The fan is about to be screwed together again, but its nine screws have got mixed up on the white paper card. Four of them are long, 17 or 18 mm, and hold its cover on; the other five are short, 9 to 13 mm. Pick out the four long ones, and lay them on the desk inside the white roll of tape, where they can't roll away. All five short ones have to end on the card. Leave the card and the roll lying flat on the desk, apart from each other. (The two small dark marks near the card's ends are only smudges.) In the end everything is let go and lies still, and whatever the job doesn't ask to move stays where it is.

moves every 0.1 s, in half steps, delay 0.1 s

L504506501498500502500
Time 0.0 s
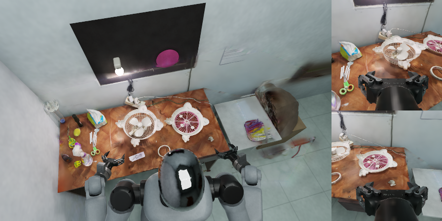C559 R589805364473557577594499533102e593765219 L418804355516558580598501480102e425756207

L508510501494500501500
L519516506487514502500e423474519
L523520506483528503500e380456535
L522536500476540508460
L524540502476548512460
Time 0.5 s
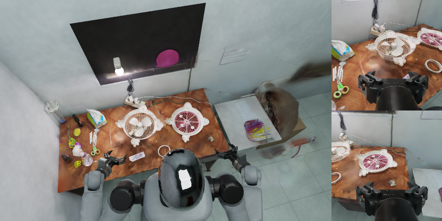C559 R589805364473557577594499533102e593765219 L423809356528568568593500462091e406749217

L527544507475556516460e343424618
L531552506472562517460e343406649
L530558501473568524460
L528558501475570526461
L528556505481574529476
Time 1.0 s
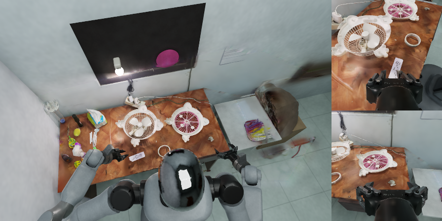C559 R589805364473557577594499533102e593765219 L433822357542586528555500417020e375727256

L523556506484574532489
L518552503488572534500
L512548500494574535500
L513544498498570534500e556448661
L514536501501566531500
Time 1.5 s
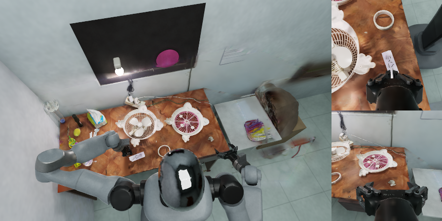C559 R589805364473557577594499533102e593765219 L438835358521598498490500401008e374701308

L516528501504558525500
L512524500506552521500
L509518496505542517500
L505514493505534515500
L501508496503518507500
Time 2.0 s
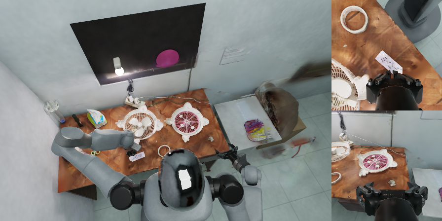C559 R589805364473557577594499533102e593765219 L440840359500600499448500415008e386696330

L503502492
hold
hold
hold
L500506498
L501510496
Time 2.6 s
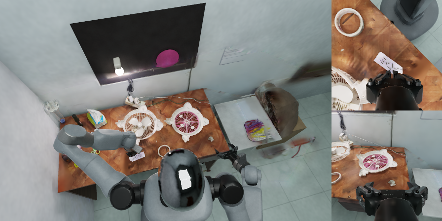C559 R589805364473557577594499533102e593765219 L441841358500600499446499416008e388696332

L503512494
L503506496
L504508499
L505510497
L505510497
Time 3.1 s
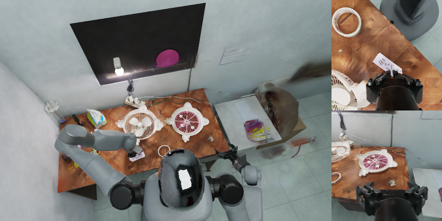C559 R589805364473557577594499533102e593765219 L441843356500600499446499416008e388697333

L505510497
L505512497
L504510499
L504510501
L504512501
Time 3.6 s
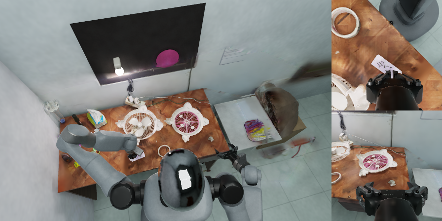C559 R589805364473557577594499533102e593765219 L442846356500600499446499416008e389699335

L502508498e512500512
L502508500e512498512
L498510502
L498510500
L500508498
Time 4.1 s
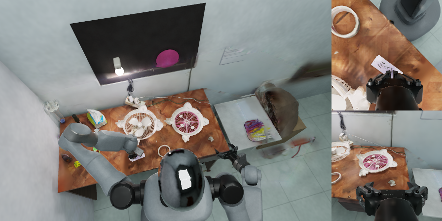C559 R589805364473557577594499533102e593765219 L442848355500600499447499416008e390700336

L502506498
L502506500
L502506500
L502506500
L502508500
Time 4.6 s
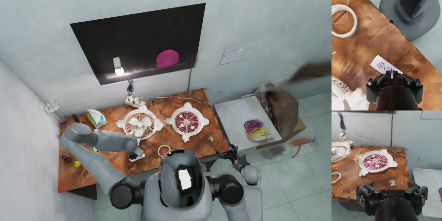C559 R589805364473557577594499533102e593765219 L442849355500600499446499416008e391700337

L500500500
hold
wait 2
L500500500500500500492
L500502500500500500492
hold
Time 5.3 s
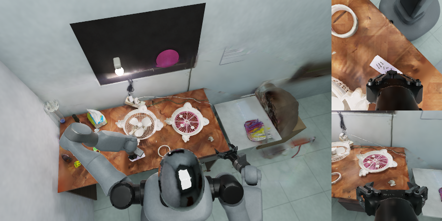C559 R589805364473557577594499533102e593765219 L442849355500600499446499416002e391700337

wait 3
L500494500
L500488500
L504478501
L509470497
L514472499
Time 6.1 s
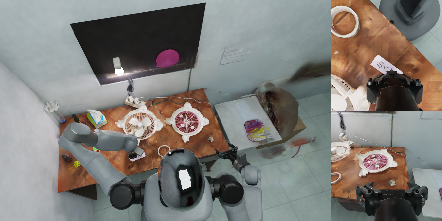C559 R589805364473557577594499533102e593765219 L442845356500600499446499416002e390699336

L518478501
L512488502
L506494501
hold
hold
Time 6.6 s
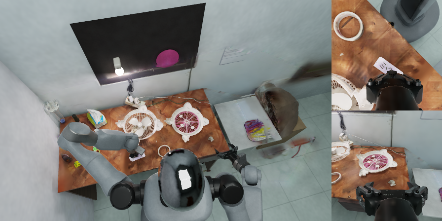C559 R589805364473557577594499533102e593765219 L445843356500600499446499416002e391697337

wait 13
L516494503500496500499
L531486506500492500499
L563480509500488500499
L583478511500484500499
L609486516500484500499
L621496518500482500499e583520570
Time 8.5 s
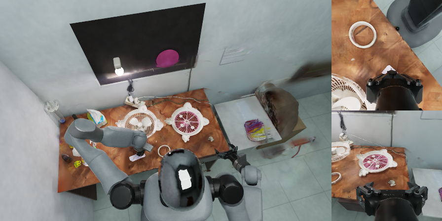C559 R589805364473557577594499533102e593765219 L462838358499600498458498409002e401698345

L622500524502482498499e620486577
L613502526502484500499
L584510527504486503499
L568520527504488501499e598490534
L538524517502492500499
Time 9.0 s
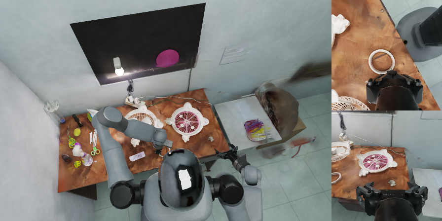C559 R589805364473557577594499533102e593765219 L490840362500600498472498404002e426696359

L520524514
L507518505e527500507
L503506505e524490504
L497500508
L497502506
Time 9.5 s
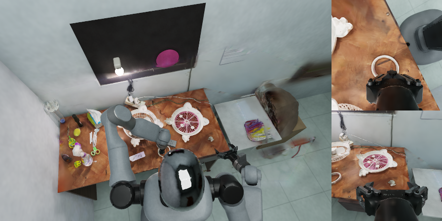C559 R589805364473557577594499533102e593765219 L493842363500600498473499404002e435697362

L497502504
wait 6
L504514503
L505528507
L505530505e537508509
L505524505e539498507
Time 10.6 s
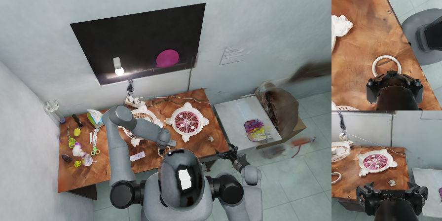C559 R589805364473557577594499533102e593765219 L493847364501600498474498403002e437698363

L501512506502500502514
L499504504500498502507
hold
hold
L501500496
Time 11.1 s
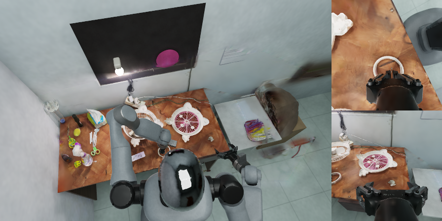C559 R589805364473557577594499533102e593765219 L493848366500600499474499403007e440697363

L501500496
L501500496
L498482498
L498464498
L467448500502494498500
L436444497500488498500
L396466491500484500500e443438465
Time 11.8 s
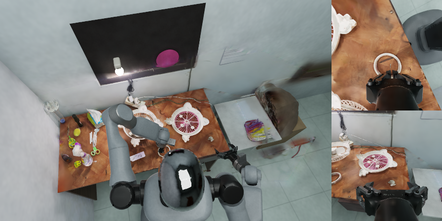C559 R589805364473557577594499533102e593765219 L487839365500600499479499402007e433691360

L380490491500482500500e445448466
L366502488500478502500
L375504492500476500500
L402516492498480500500e458490476
L422526494500482500500e479500490
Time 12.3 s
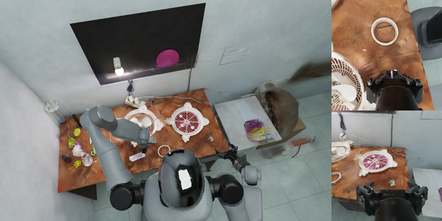C559 R589805364473557577594499533102e593765219 L457840363501600498497498400007e418683352

L447524501502486502500
L464522500500490500500
L486512501
L491504503e506498503
Le509496504
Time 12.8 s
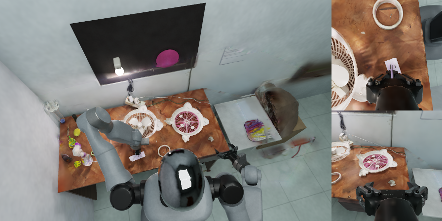C559 R589805364473557577594499533102e593765219 L450844362501600498504498400007e415684351

L497498506
L499500504
hold
hold
hold
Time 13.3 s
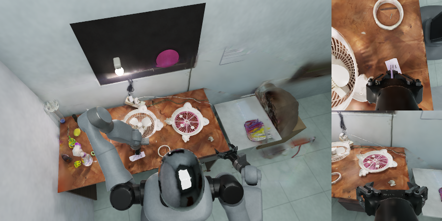C559 R589805364473557577594499533102e593765219 L449844363501600499504499400007e416684351

hold
L502504502
L506508503
L510510502
L508506501e525498511
L504508501e526498513
L502510502
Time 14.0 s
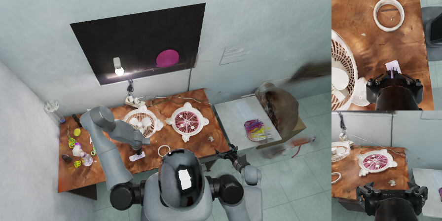C559 R589805364473557577594499533102e593765219 L451846364501600499504499400007e419685353

L502508500
L502508500
L502510500
L502510500
L502508500e515502507
